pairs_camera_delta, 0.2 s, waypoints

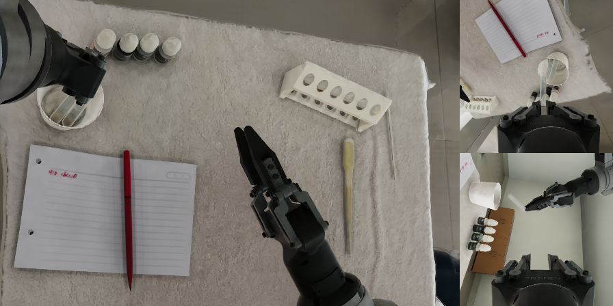R 15 -14 584, -47 -87 -13, 29 0 -96, 29. L -131 -84 568, 10 -10 99, -88 -47 4, 10. Camera 700, 39 -13 -91

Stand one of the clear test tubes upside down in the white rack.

R: position x=+1 y=-1 z=+0 rotation rx=-0.2 ry=-0.4 rz=+0.5 grip=-1 | L: position x=+18 y=+4 z=-4 rotation rx=-1.9 ry=+5.2 rz=-15.9 grip=-7
